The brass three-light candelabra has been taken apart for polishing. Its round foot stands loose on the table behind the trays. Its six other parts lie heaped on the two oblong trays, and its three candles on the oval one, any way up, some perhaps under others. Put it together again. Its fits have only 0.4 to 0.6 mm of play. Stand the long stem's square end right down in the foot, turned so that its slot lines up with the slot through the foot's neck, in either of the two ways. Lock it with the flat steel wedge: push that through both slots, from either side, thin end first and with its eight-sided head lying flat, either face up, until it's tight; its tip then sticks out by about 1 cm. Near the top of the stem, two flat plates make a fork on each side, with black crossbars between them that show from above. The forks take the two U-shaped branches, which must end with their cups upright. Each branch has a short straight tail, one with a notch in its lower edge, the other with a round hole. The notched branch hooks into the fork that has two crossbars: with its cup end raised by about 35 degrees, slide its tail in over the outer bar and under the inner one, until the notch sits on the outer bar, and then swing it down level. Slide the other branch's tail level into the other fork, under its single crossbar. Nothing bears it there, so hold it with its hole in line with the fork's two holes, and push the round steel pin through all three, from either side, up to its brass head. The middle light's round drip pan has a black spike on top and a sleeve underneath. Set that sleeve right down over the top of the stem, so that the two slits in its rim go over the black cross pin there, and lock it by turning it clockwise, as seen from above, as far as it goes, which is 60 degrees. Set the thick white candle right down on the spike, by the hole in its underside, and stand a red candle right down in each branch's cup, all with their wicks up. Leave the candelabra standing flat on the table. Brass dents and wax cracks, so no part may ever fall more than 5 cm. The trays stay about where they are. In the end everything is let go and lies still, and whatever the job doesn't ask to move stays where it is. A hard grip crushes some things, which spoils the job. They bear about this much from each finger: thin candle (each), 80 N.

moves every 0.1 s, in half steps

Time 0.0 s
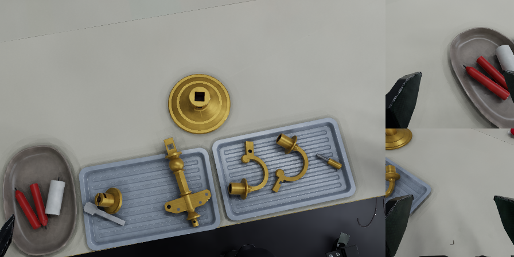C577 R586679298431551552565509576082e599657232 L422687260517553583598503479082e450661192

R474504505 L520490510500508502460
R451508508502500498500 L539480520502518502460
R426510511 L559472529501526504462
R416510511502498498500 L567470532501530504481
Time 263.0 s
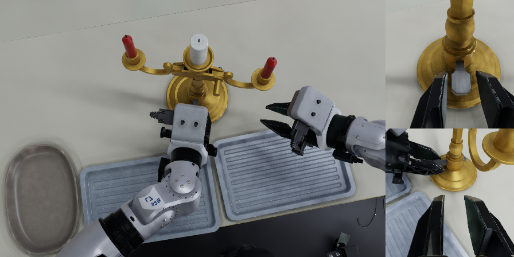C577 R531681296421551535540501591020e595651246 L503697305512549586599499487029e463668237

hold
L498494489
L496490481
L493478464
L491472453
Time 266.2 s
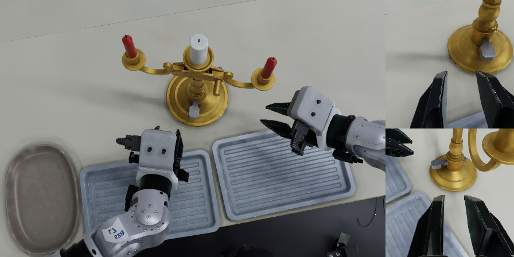C577 R531681296421551535540501591020e595651246 L491692294511549586599500488029e451663226

done
